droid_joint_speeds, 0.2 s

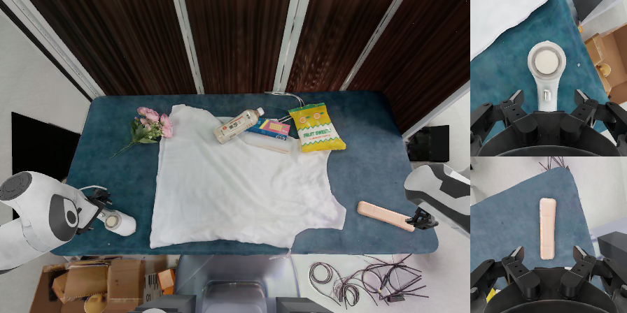R joints -21 3 -17 -141 2 144 24, 377 -548 148, 0 0 -100, -95 33 -1, 85. L joints 18 0 13 -156 2 156 100, 349 457 97, 0 1 -100, -89 45 1, 85. Camera 212 -28 878, 42 3 -91, 2 -100 -3

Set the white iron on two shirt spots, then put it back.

[0.00, 0.00, 0.00, 0.00, 0.00, 0.00, 0.00, 0.00, 0.00, 0.10, -0.01, 0.00, -0.06, 0.10, 0.05, 0.00]
